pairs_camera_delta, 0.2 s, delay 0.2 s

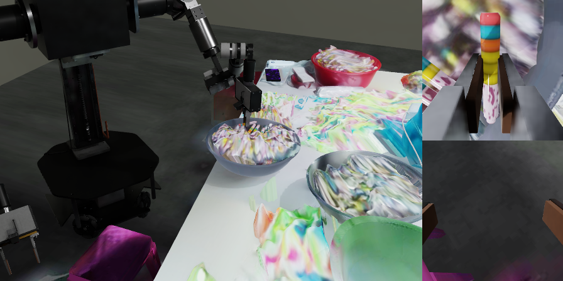R -557 371 1268, 41 90 -18, -84 29 -45, 74. L 139 -72 1681, 0 85 52, -36 -49 80, 9. Base. Camera 917, 0 -85 -52

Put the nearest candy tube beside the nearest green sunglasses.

R: position x=+0 y=+0 z=+0 | L: position x=+0 y=-20 z=-11 grip=-9 | base forward=+0 left=+0 turn_left=+0.0
